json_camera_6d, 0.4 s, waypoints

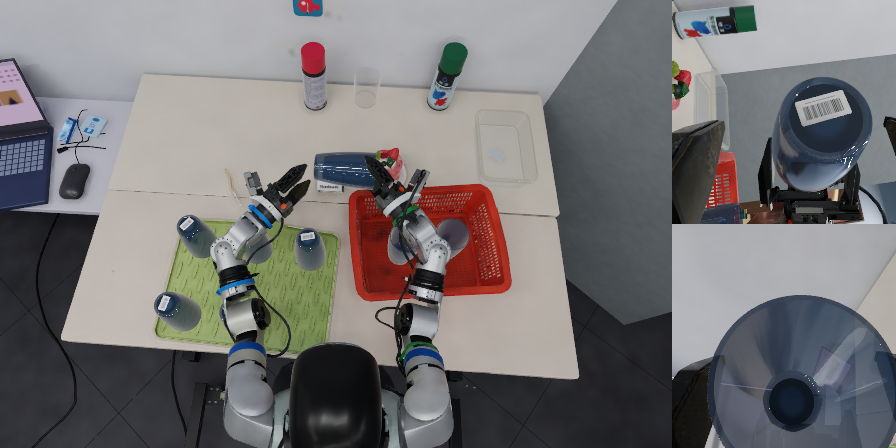R 66 -115 884, -57 -79 23, 2 27 96, 76. L -66 -100 897, 69 -70 21, 0 -29 -96, 81. Camera 1015, 0 -39 -92
{"right": {"position": [0.066, -0.115, 0.884], "rotation": [0.820, -0.556, 0.132, 0.024, 0.265, 0.964], "gripper": 0.076}, "left": {"position": [-0.066, -0.100, 0.897], "rotation": [-0.727, -0.657, 0.201, -0.004, -0.288, -0.957], "gripper": 0.081}}

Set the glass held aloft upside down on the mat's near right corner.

{"right": {"position": [0.064, -0.114, 0.882], "rotation": [0.815, -0.560, 0.145, 0.009, 0.262, 0.965], "gripper": 0.060}, "left": {"position": [-0.059, -0.104, 0.882], "rotation": [-0.711, -0.680, 0.177, -0.002, -0.250, -0.968], "gripper": 0.082}}
